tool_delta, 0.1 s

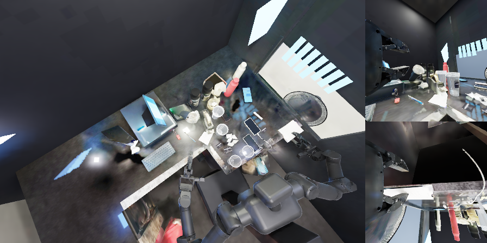R 980 1347 259, -36 54 76, -22 -84 49, 77. L 59 1110 87, 15 -15 98, -5 99 16, 50. Camera 1325, 0 96 28, 100 0 0

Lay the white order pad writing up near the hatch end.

R503500503517501499520 L500500500500500500501
